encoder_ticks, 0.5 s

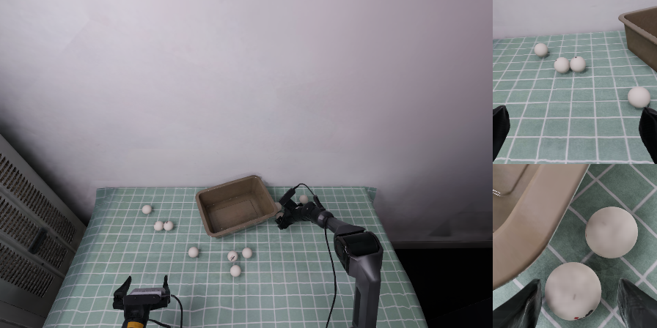R joints 10 122 -74 41 22 -72, 474 -160 26, 42 31 -85, 70 -70 9, 55. L joints 3 -1 1 1 24 2, 175 308 155, 94 6 -34, 3 -99 -10, 100. Camera -79 31 950, 68 -3 -73, -2 -100 2
2167,3432,1203,2512,2293,1230,55,2079,2033,2063,2064,2324,2070,100

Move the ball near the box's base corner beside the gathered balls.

2174,3433,1203,2516,2289,1226,51,2079,2033,2063,2064,2324,2070,100
